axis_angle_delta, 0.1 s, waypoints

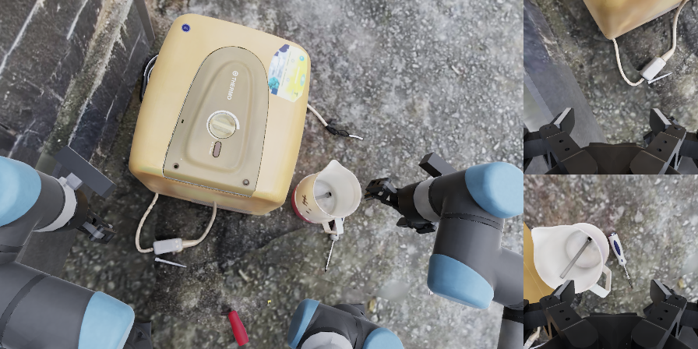R 326 -301 314, 1 0 -100, -65 -76 0, 85. L 331 308 314, 0 1 -100, -65 -76 0, 85. Camera 271 87 957, 20 -17 -96, -4 -99 17

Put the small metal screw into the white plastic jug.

right position: 0.0 0.2 0.8; gripper: 4.5
